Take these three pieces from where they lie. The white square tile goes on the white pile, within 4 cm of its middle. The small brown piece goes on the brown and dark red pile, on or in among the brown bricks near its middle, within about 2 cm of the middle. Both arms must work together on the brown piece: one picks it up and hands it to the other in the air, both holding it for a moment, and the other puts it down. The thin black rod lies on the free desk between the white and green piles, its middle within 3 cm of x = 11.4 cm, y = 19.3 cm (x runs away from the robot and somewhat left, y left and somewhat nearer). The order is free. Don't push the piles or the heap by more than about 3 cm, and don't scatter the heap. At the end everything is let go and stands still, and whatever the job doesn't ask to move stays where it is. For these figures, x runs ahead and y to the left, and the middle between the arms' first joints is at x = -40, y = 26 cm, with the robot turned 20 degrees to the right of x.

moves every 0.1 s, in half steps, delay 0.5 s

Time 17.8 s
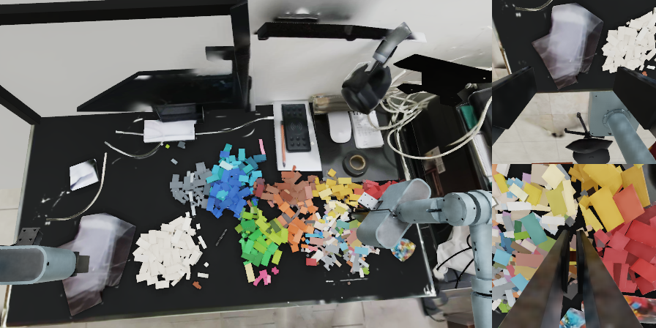C572 R573701284486598513565499576006e601639190 L417658255500600502600500503087e413636188

hold
hold
hold
R498486498498504502495 L524502499500500494460
R494470496496506504495 L548506498500500490460
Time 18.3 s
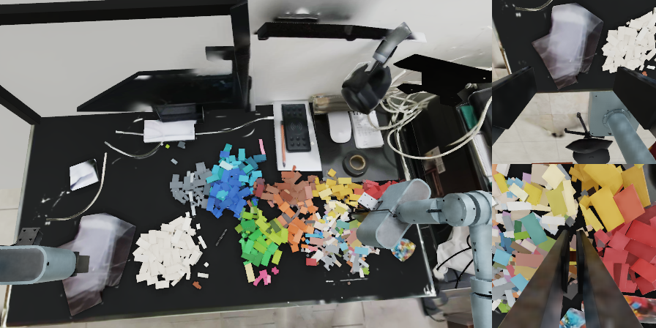C572 R573701284486598513565499576006e600639190 L417658255500600502600500503087e413636188

R475456487485520519495 L588512498501500482460
R457448480474536535495 L616516499499500474470
R445454473472542539495 L628516498499500472481
R439462469472542539495 L626516498501500474493
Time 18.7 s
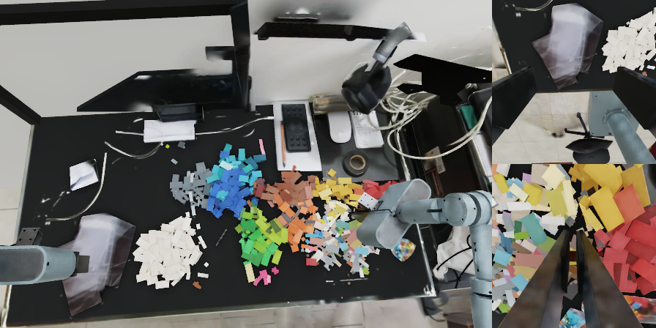C572 R573701284486598512565500576006e599638190 L417658255501600502600499503080e414637188

R435470467470542539495 L626518496499500474500
R434476465470542539495 L626520496499500472500
R432482463470540539495e487510469 L626520496499500472500e527512471
R432486463470540539495e494516460 L626520494499500472500e511512470
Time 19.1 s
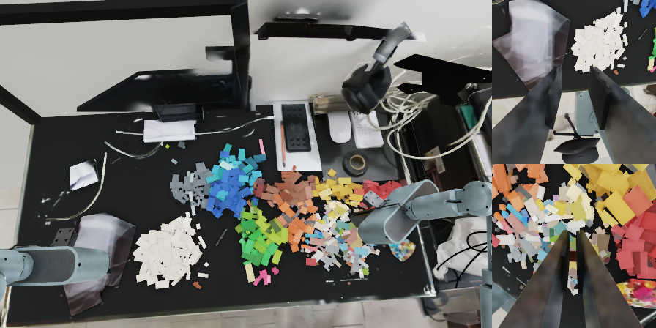C572 R567693280471596503577521561006e596636192 L436660255515599503599485503027e424639186

R457492472479530527495 L620522494499502474500
R471496481487518517495 L622522496499500474500
R486498491494508508495 L626522498499500474500e513510473
R496500496e526512495 L624524496499500474500e497510478
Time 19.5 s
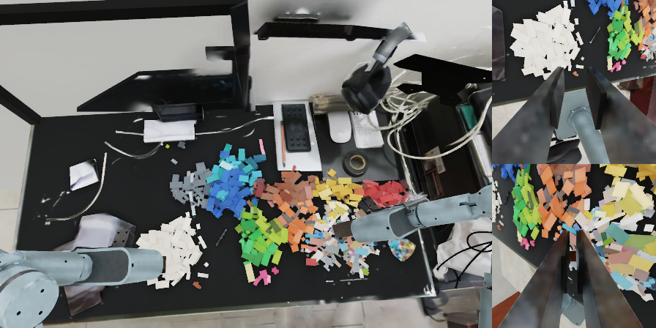C572 R552686273444583496579555527006e589635190 L464664255535594504593465503024e438641181

Re536514496 L616528495499502476500
R506504500 L620528496499500474500
L622528500499500480500e510502492
L622532498498500490500e500498508
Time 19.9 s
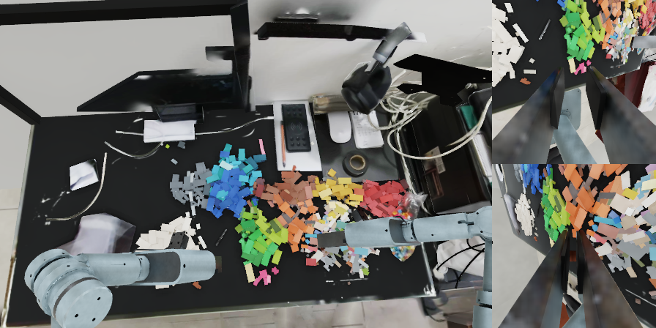C572 R544685267430571497571570504006e587637184 L490668255553584504584446503024e444642175

Re524510497 L614540501
Re528510497 L616544505
R504502500 L578532506e503490530
L540520504e470496533
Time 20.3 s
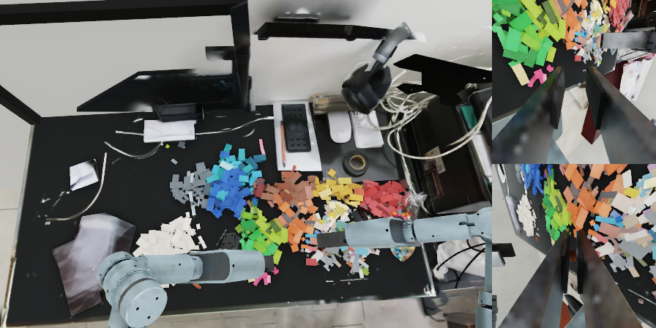C572 R544685267429571497571571503006e591639183 L517673255568573505573432503024e448643171

L506514504
L502504500
hold
hold
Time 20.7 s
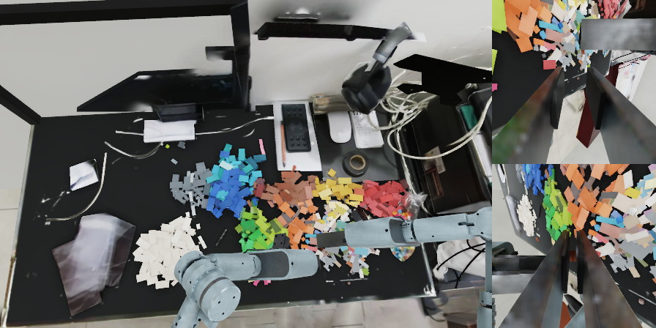C572 R544685268429571497571571504006e593639183 L540681256570571504571429503024e452642173

hold
hold
hold
L506504504
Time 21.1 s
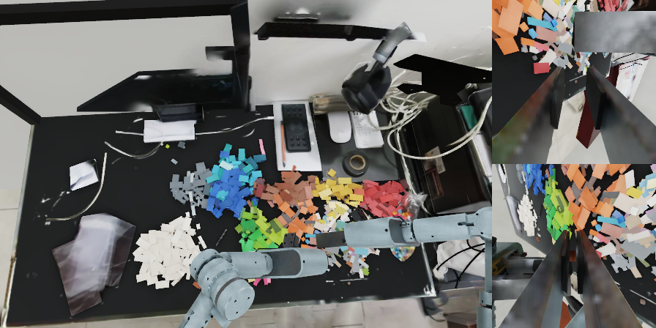C572 R543684267429570497570571503006e593640183 L543684257570571504571430503024e449641177

L510506508
L509506512e468492535
L509506514e456490544
L499508512
L500502510
L500500504500500500477e481494517
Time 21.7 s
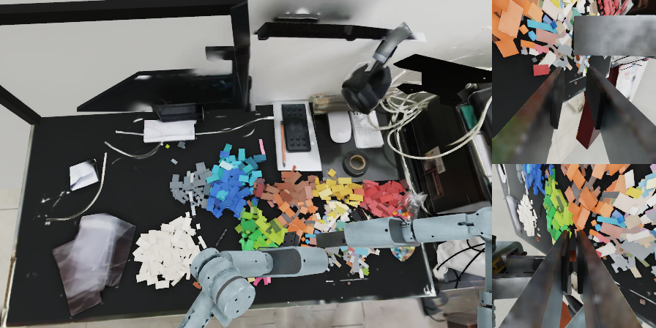C572 R543684267429570497570571503006e594640183 L544684257570571504571430503024e448641178

L500500500500500500477e481496513
L498502502500502500493
hold
hold
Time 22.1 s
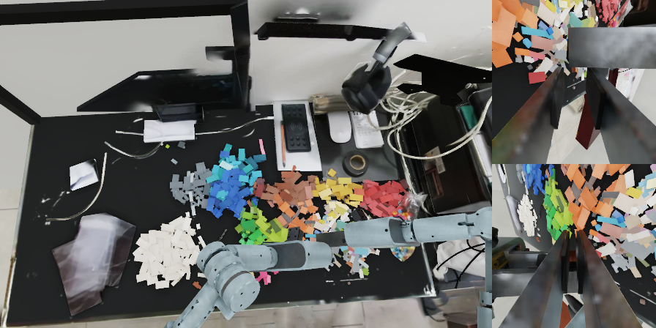C572 R543684267429570497570571503006e594640183 L545685260570571504571430503024e444639183

hold
hold
hold
hold
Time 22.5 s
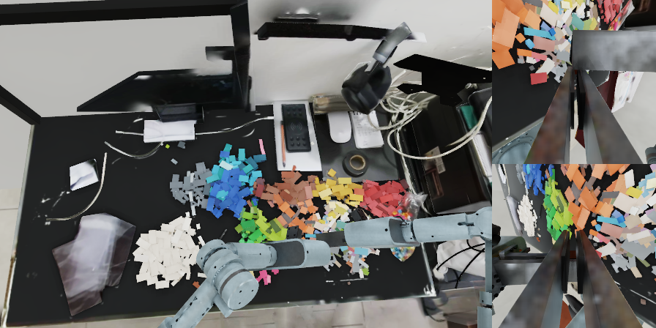C572 R543684268429570497570571503006e594640183 L545685260570571504571430504002e441639185

hold
R500500500500500500517
R500502500500500500517
R500500498500500500508
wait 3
R512488503
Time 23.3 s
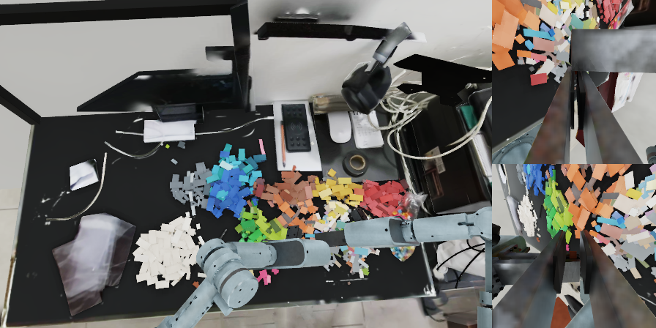C572 R543684268429570498570571504018e594640183 L545685260570571503571430503002e441639185

R524476505
R546456506500500500540 L493500516500490504499e479496513
R562440507500502500540 L489500530500482506499e477494519
R568434507500502500540e545500522 L475506567497466514499
R568434505502500500528e547500524 L468506595495450518499
R570436505502500498514 L467502605495446520499
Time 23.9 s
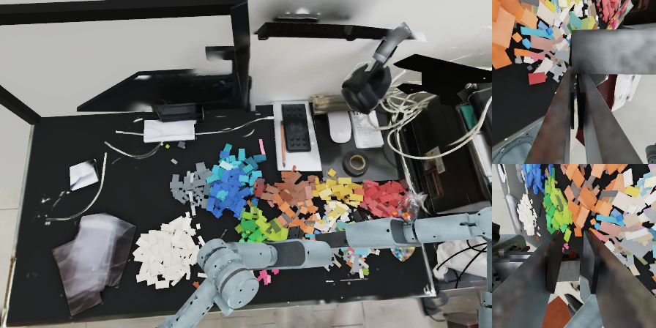C572 R545683267429571497570571504022e595640184 L546685260571571503571429503002e441639186

R568434503 L467508603495446520499e536468540
R548452504 L469510603495446520499e536458552
R530470503 L465516603495446522499
R514486501 L481514569497462514499
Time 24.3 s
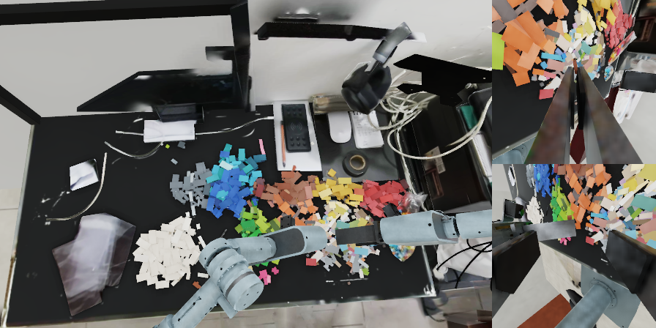C572 R557671268429570497570571503080e601639188 L541686271563576516574435520002e440637189

R504496500 L494514536500480508499
L499506516500490502499e497486520
Re510502500 Le487492515
Re510502500
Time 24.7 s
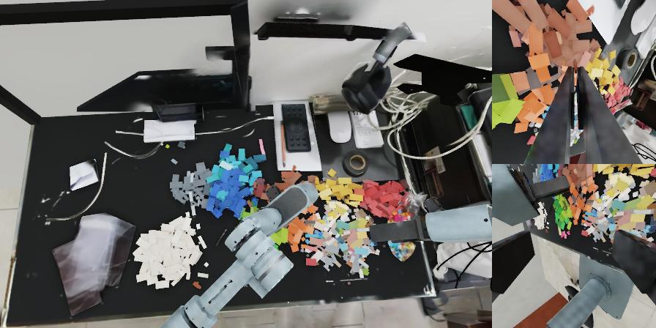C572 R569660268429571497571571503087e607638192 L533689293540585534567448553002e449631196

hold
hold
hold
hold
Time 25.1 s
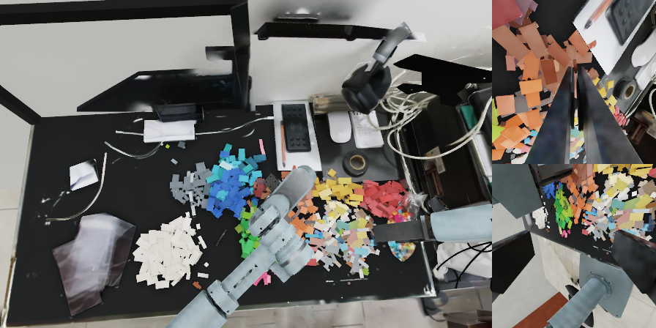C572 R570658268429571497570571503087e608638193 L532691300530587538561452563002e454626201

L496512498
L492522496
L492526496
L496526496e482498509
L498520498e481494513
L494514502
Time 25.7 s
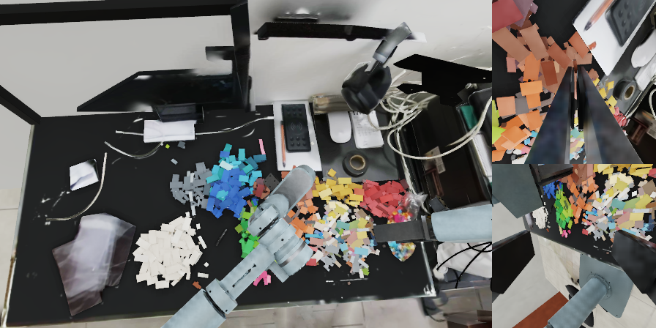C572 R570658268429571497570571503087e609638193 L532691300530587538561451563002e453625201

L498506500500500502514
L500502500500500500510
hold
hold
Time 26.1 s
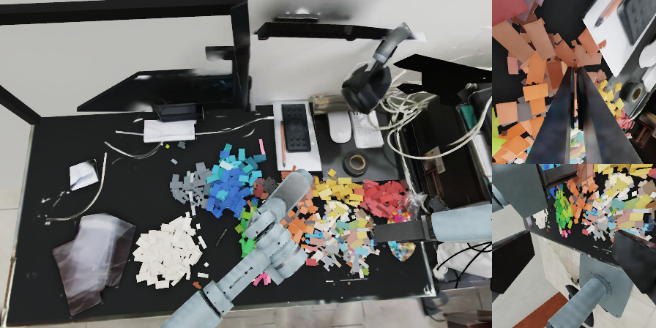C572 R570658268429571497571571503087e609638193 L531696299531587538561451563002e451626202

hold
hold
hold
L500490500
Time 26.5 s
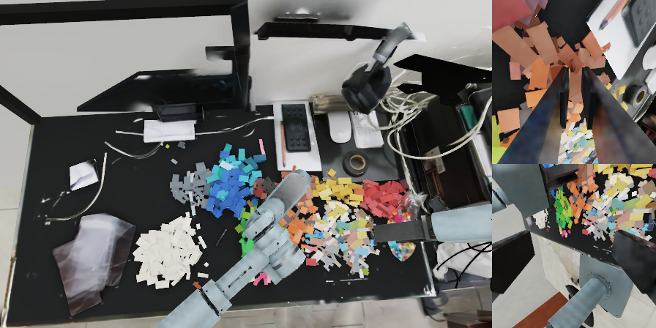C572 R570658268429571497571571503087e609638193 L531697300530587539561451563013e450626202

L500480500
L496450496500500500540
L492424490500500500540e477498511
L491414488502500500540e473498511
L487414485502502500539
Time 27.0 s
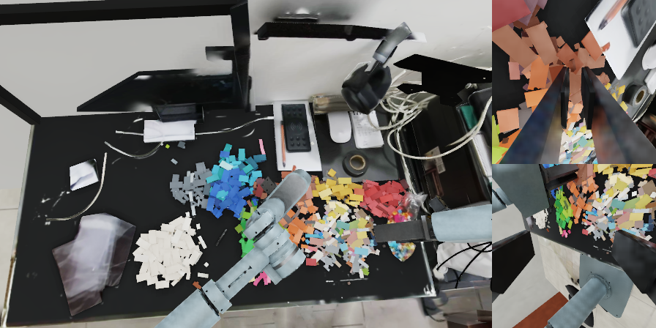C572 R570658268429571497571571503087e609638193 L530697299530587539561451563012e450626202

L491432488500502500525
L492452492500500500506
L496476496
L500492498
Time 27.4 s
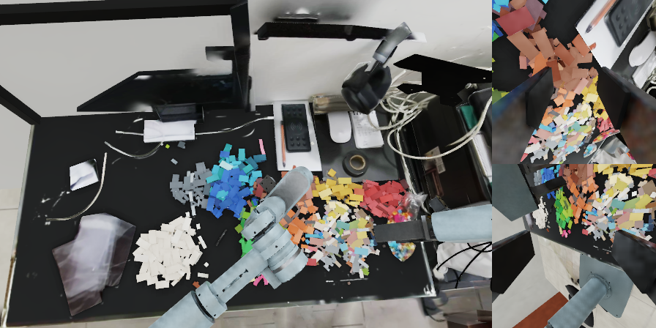C572 R570658268429571497571571503087e609638193 L529686298530588538561452563056e447626203

hold
hold
hold
hold
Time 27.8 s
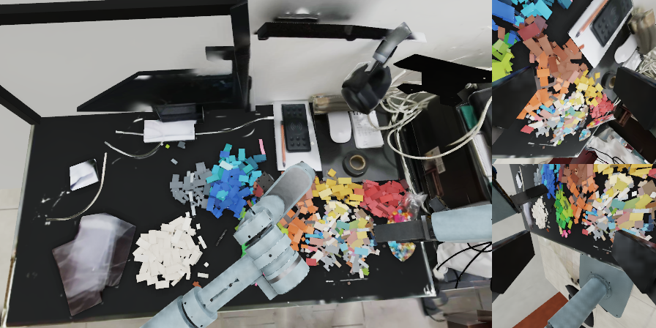C572 R570658268429571497571571503087e609638193 L527673295530588538561452563088e445626204

hold
hold
hold
hold
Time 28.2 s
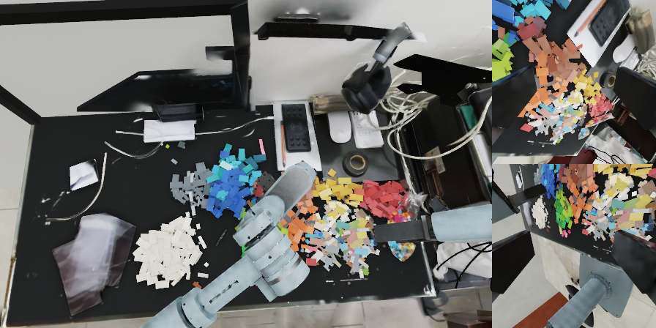C572 R570658268429571497571571503087e609638193 L527672295530587538561452563088e444626204

hold
hold
hold
hold
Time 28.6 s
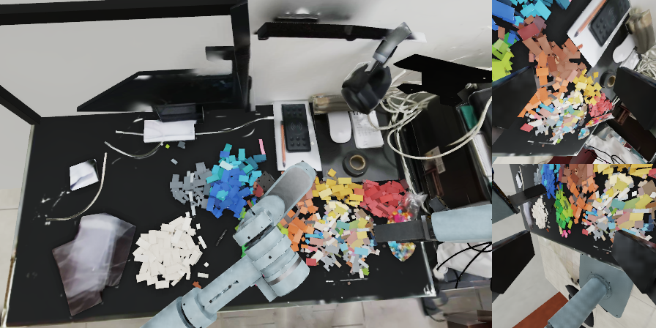C572 R570658268429571497571571503087e609638193 L527672295530587538561452563088e444626204

done
